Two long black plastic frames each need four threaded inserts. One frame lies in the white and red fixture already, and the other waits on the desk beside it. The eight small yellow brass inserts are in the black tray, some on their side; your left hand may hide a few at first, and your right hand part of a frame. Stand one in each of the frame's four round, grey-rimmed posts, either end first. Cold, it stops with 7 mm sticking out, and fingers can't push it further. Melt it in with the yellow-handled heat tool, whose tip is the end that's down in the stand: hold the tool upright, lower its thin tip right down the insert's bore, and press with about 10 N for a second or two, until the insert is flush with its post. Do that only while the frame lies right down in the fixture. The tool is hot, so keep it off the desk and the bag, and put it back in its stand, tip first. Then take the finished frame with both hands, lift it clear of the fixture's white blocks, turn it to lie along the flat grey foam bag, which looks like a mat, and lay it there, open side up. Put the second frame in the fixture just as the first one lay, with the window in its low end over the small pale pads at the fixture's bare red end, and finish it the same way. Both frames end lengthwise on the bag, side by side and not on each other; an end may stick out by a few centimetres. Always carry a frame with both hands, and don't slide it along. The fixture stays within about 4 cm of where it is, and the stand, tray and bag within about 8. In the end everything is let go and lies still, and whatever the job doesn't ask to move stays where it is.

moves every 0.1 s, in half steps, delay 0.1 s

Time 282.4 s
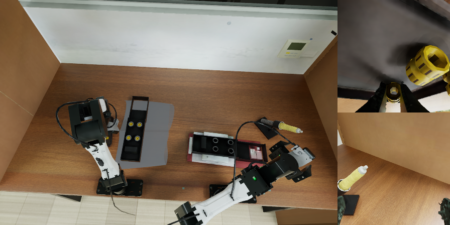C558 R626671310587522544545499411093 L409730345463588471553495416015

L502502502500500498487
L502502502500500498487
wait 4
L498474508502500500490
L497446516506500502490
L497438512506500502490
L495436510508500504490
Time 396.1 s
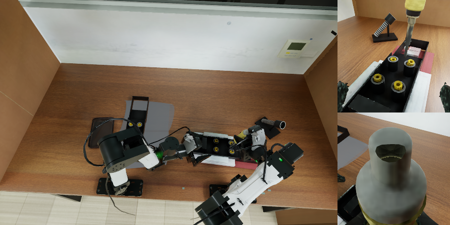C558 R573677332462539584591498542026 L545698327596512526526500403093

R505508486499502472490
R508508492499502478490
R512512495499502484490
R512516495497504488490
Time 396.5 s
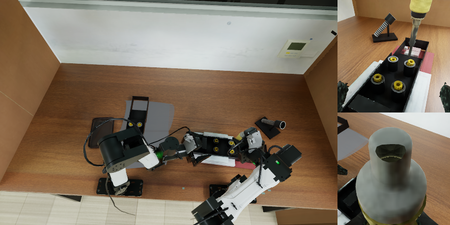C558 R571678330465542583590490543026 L545698327596512526526500403093

R512522495497504490490
R512528495498504494490
R510528495496504496490
R506528496
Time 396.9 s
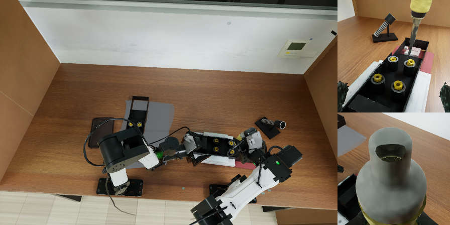C558 R573678330467543584589486542026 L545698327596512526526500403093

R504526496
R504526496
R504524496
R504524496
R504520496
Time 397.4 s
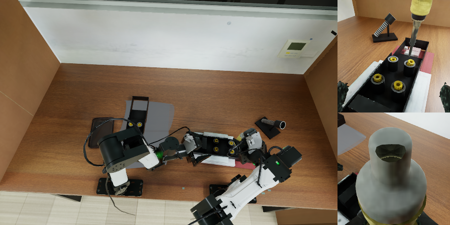C558 R573680330467543584590487542026 L545698327596512526526500403093

R504512498
R504506498
hold
hold
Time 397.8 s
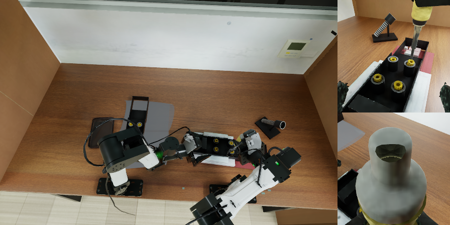C558 R573681329468545584590487541026 L545698327596512526526500403093

hold
hold
R502504502498500504490
R504506504496500508490
R506510506493500512490
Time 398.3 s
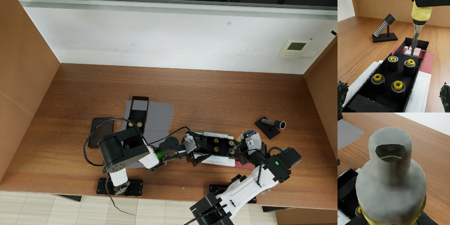C558 R573681329468545584590487542026 L545698327596512526526500403093

R508512506493500514490
R506510506495500510490
R506506506496498508490
R504504504496500506490
